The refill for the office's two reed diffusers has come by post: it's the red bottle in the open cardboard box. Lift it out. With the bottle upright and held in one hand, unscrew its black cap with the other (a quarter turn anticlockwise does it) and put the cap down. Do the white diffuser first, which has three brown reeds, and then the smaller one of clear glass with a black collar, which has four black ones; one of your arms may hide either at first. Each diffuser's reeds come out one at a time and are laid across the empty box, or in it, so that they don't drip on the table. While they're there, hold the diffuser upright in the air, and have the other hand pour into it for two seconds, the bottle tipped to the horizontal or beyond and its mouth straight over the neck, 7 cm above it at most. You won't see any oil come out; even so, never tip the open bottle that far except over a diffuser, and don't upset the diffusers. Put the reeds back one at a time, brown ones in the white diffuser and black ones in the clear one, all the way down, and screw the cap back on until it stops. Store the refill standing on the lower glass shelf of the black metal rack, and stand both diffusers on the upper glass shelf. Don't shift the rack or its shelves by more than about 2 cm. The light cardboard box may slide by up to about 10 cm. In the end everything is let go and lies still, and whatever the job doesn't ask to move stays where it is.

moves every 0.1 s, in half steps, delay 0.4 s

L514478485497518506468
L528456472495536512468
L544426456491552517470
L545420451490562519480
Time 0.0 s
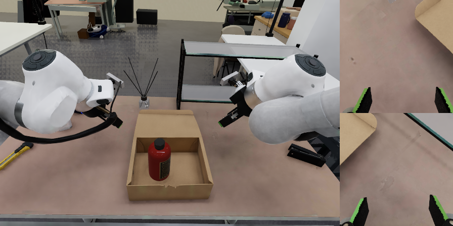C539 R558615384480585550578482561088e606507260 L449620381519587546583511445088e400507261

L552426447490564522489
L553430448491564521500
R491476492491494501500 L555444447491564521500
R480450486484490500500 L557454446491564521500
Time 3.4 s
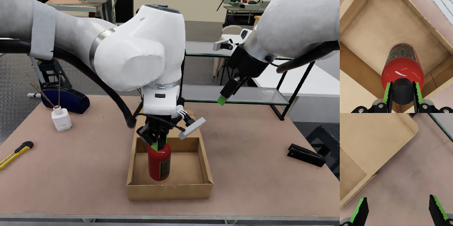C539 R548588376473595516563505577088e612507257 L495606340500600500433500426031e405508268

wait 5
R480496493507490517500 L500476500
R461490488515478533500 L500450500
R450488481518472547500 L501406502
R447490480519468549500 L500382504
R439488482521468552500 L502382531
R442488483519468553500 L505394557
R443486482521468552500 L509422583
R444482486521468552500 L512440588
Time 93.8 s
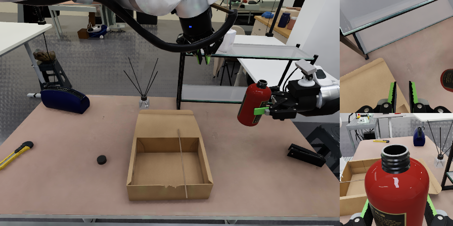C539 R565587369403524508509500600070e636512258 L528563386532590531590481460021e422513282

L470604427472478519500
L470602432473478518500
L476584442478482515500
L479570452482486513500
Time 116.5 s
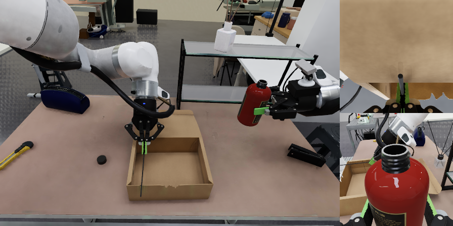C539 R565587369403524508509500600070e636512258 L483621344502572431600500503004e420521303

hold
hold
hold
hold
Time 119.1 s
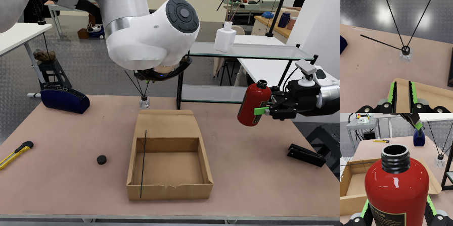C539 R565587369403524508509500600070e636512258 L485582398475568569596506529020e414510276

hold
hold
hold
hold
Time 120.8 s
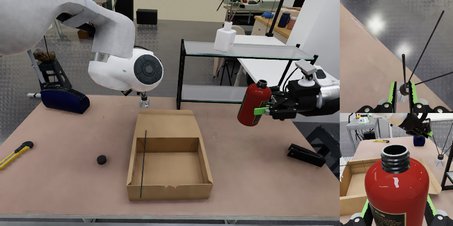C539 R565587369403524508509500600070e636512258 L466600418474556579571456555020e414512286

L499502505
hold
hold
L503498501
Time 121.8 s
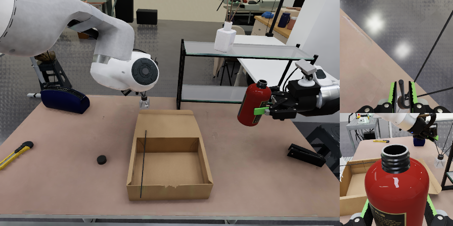C539 R565587369403524508509500600070e636512258 L465605425475556579571455554019e416515293

hold
hold
hold
hold
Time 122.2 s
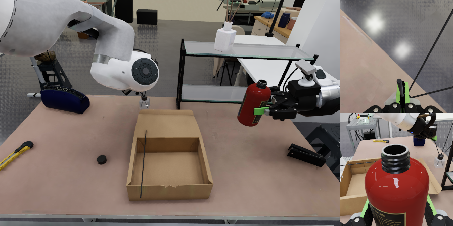C539 R565587369403524508509500600070e636512258 L465605425475556579571455554003e416515293

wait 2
L498482497498500504498
L496464493492500507498
L490444487492498507498
L488442484494500506498
L484442479
L482438476
L481428479497498502498
L486428483493500504498
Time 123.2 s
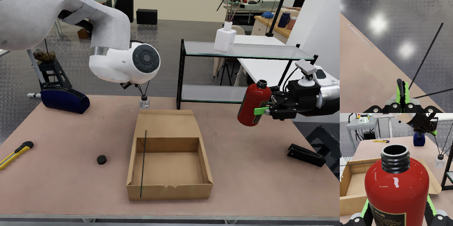C539 R565587369403524508509500600070e636512258 L464597424473558577572459556003e414513289

L507434473475506505498
L523440459460512507498
L539468427443520498498
L543496406437526490498
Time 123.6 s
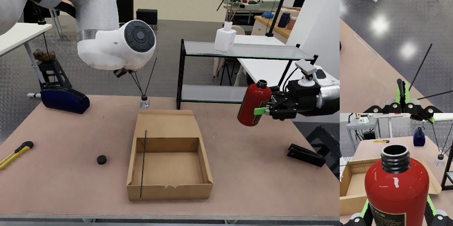C539 R565587369403524508509500600070e636512258 L460583421472559576573462556003e411510281

L545518393434530485498
L539512396435530487498
L546520395435530487498
L545530398435528487498
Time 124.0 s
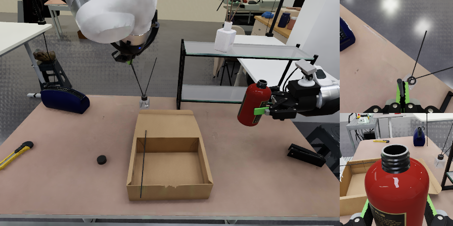C539 R565587369403524508509500600070e636512258 L466574410479579558580480557003e410509277

L545546402436528486498
L545552402436528486498
L544564401438528485498
L542570402436528486498
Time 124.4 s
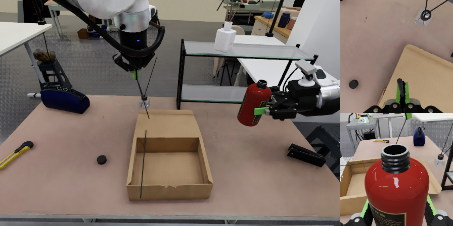C539 R565587369403524508509500600070e636512258 L474578387496598518590496544003e410509277

L543578403438526485498
L544576408439526487498
L536570426452522489498
L527564443463518491498
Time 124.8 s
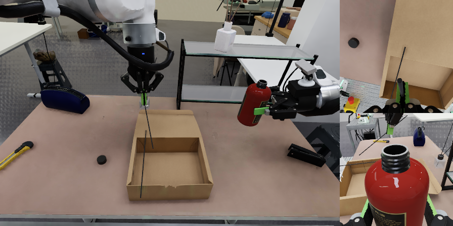C539 R565587369403524508509500600070e636512258 L483591366504596471597503525003e415513287

L514560471480510493498
L507562484491504496498
L502552496
L502538496
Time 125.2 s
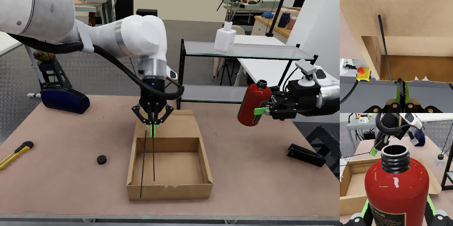C539 R565587369403524508509500600070e636512258 L491608348503577436600502506003e422520300

L503516501
hold
hold
hold
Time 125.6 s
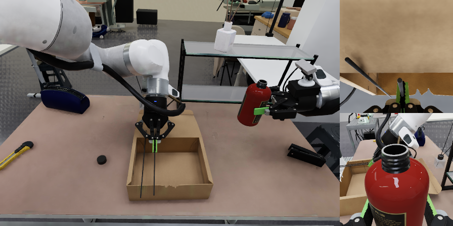C539 R565587369403524508509500600070e636512258 L492620345502572431600500503003e425523305

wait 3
L499498498498500501518
L499500498500500500518
L500500500500500500515
L501500502500500500506
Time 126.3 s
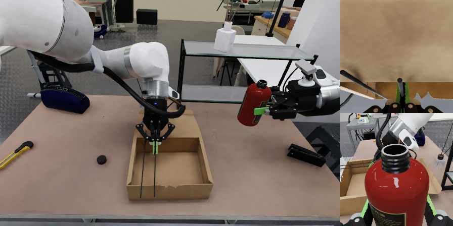C539 R565587369403524508509500600070e636512258 L492621345502572431600500503003e425524305

hold
hold
hold
hold
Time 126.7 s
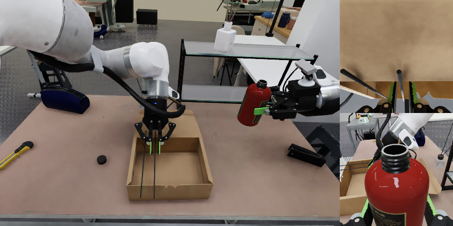C539 R565587369403524508509500600070e636512258 L492621345502572431600500503021e425524305

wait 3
L500472500
L500442500
L497418527525496504500
L493418555549494509500
L489436569566494510500
L489458569565494513500
L489476578569492511500
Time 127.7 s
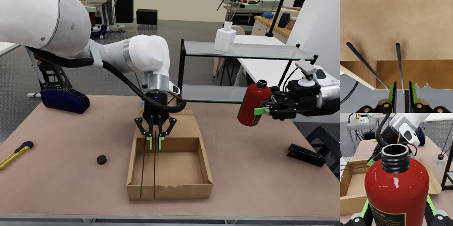C539 R565587369403524508509500600070e636512258 L492613346502574432600500504020e424522303

L489472578569492511500
L487464577570492513500
L486466575568494514500
L490466579570494513500
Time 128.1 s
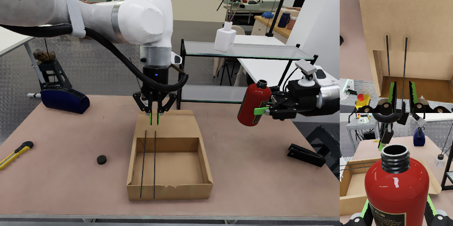C539 R565587369403524508509500600070e636512258 L491600361498596471599505510020e418514289

L488464579569492511500
L487462577569492511500
L489462578570494513500
L492464574567494512500
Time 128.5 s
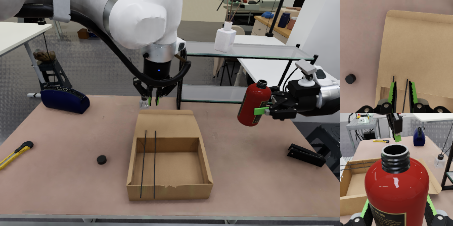C539 R565587369403524508509500600070e636512258 L489592378489597521598507518020e414510278

L492464569563494510500
L494472554546496508500
L496482537534498506500
L497490515515498503500
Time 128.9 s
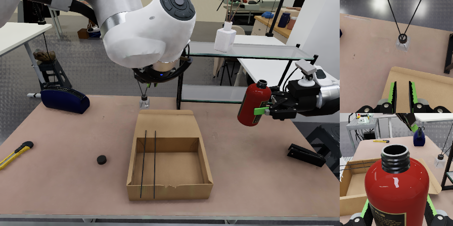C539 R565587369403524508509500600070e636512258 L486584394479574564596504526020e413509275

L500496504
hold
hold
hold
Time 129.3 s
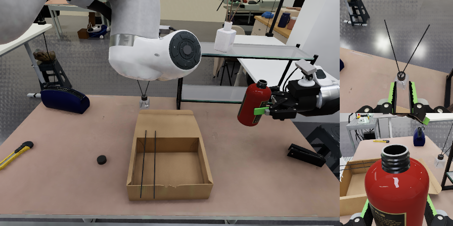C539 R565587369403524508509500600070e636512258 L485579404474551582595500530020e415510277

L485514522498498497500
L470530545497496490500
L450554582497492483500
L441564598498490480500
L447560595500492484500
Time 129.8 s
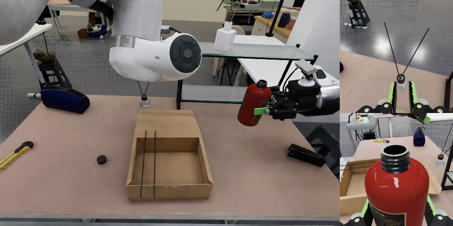C539 R565587369403524508509500600070e636512258 L485579405473550582595500531020e415510279

L457552585499496487500
L469542571501496490500
L475542565
L482542561
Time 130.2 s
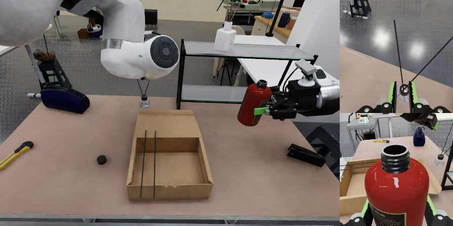C539 R565587369403524508509500600070e636512258 L474590421474555579592490537020e416513287

L486540559
L489528548
L493522536
L499508514
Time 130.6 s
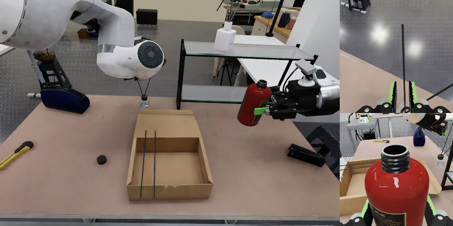C539 R565587369403524508509500600070e636512258 L466599435474556578590485540020e418518298

L500502504
hold
hold
hold
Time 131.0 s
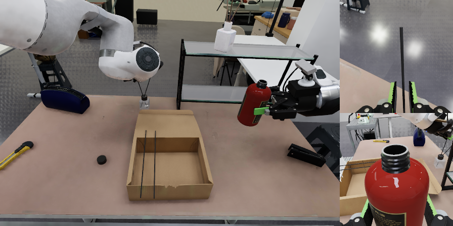C539 R565587369403524508509500600070e636512258 L464605444475556579590485540020e420522305

L500498500500500500480
L499500498500500500480
L499500498500500500483
L501500497500500500493
hold
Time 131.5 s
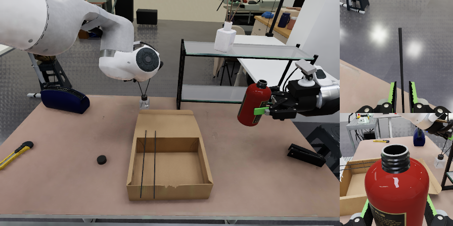C539 R565587369403524508509500600070e636512258 L464606444475556579590485540019e420522306

hold
hold
hold
hold
